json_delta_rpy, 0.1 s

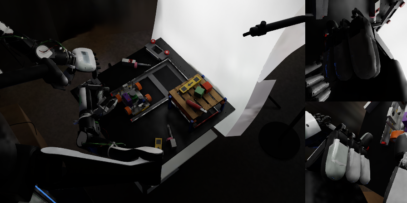R 323 63 86, 73 8 -68, -9 -97 -21, 39, tips 36 103 71, 38 39 77, 23 74 6, 39 72 -7, 54 70 -20. L 284 207 81, -25 -32 -92, 95 -26 -16, 89, tips 30 -131 77, 32 -16 81, 19 -74 13, 34 -73 -1, 48 -73 -14. Camera 27 -540 1142, 33 39 -86, 76 -65 0

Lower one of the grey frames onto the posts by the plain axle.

{"right": {"grip": 0.48}, "left": {"position": {"x": -5.7, "y": 5.2, "z": -5.2}, "rotation": {"roll": 0.9, "pitch": 0.4, "yaw": 2.6}, "grip": 1.00}}
